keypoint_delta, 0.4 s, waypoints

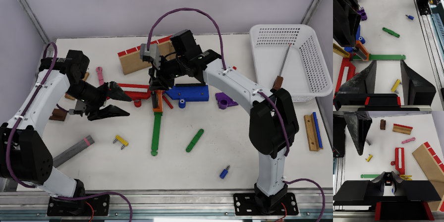R -77 745 529, -86 50 7, 7 -1 100, 20. L -151 725 432, 64 77 -5, -8 0 -100, 50. Camera 929, -3 87 50, 100 3 0

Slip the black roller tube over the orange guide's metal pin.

R500513502502502519499503479 L500500500500500496500500505
